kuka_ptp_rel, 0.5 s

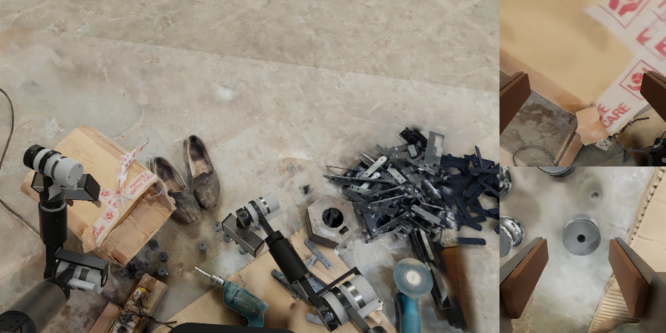R joints 145 -117 -114 -30 6 88 72, 475 10 58, 1 1 -100, -60 -80 -1, 41. L joints -127 -90 101 -111 -13 146 -21, 491 470 335, 2 -2 -100, 2 -100 2, 74. Camera 79 -25 1445, 45 2 -89, 7 -100 1

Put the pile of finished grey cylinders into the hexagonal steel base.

R: PTP_REL {A1 0.81, A2 -0.19, A3 -1.77, A4 6.44, A5 2.02, A6 -5.74, A7 0.12}
R: GRIP(41.7)
